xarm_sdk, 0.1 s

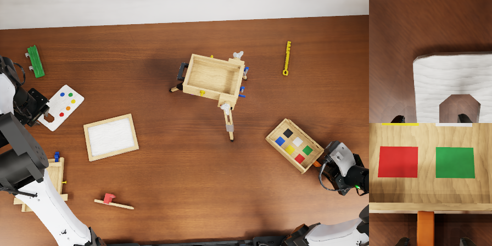R 218 -382 21, 47 40 -78, 65 -76 1, 29. L 407 456 25, 1 1 -100, 77 -63 0, 30. Camera 27 32 896, 37 -2 -93, -5 -100 0
right.set_servo_cartesian([218.1, -381.6, 21.4, 179.5, -38.4, 41.1])
right.set_gripper_position(264)
left.set_servo_cartesian([406.6, 456.1, 24.9, 179.9, -0.7, 50.7])
left.set_gripper_position(273)

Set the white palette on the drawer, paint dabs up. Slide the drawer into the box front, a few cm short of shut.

right.set_servo_cartesian([218.3, -372.0, 19.1, 180.5, -40.2, 40.5])
right.set_gripper_position(266)
left.set_servo_cartesian([401.5, 453.0, 11.2, 180.2, -0.1, 50.5])
